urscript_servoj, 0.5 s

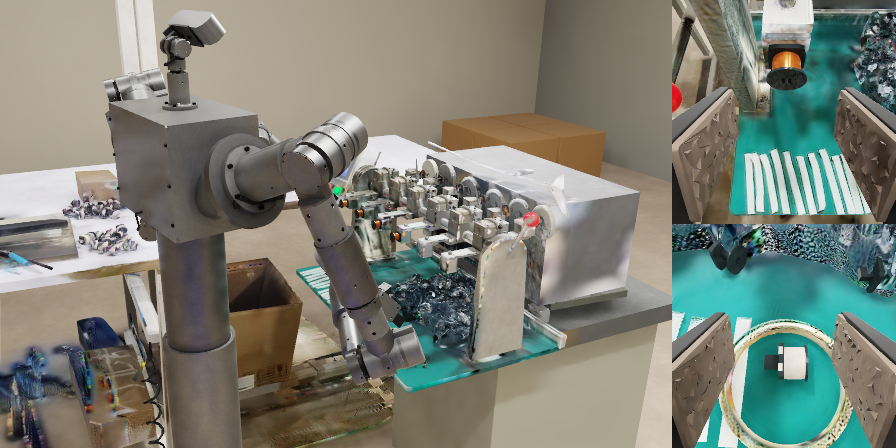R joints 113 -99 -127 -97 -16 75 59, 411 -115 66, 71 3 -71, 4 -100 -1, 46. L joints 73 108 -77 -118 6 84 -20, 513 291 255, 69 -15 -71, -21 -98 1, 46. Camera -563 -1214 843, 55 76 -34, 81 -59 0
servoj([1.9724, -1.7313, -2.2206, -1.7006, -0.2717, 1.3110, 1.0232]) # right
rq_move(104) # right
servoj([1.2693, 1.8806, -1.3399, -2.0510, 0.1080, 1.4724, -0.3480]) # left
rq_move(104) # left

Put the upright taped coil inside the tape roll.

servoj([1.9752, -1.6561, -2.2487, -1.7476, -0.2256, 1.2997, 1.0437]) # right
rq_move(103) # right
rq_move(106) # left
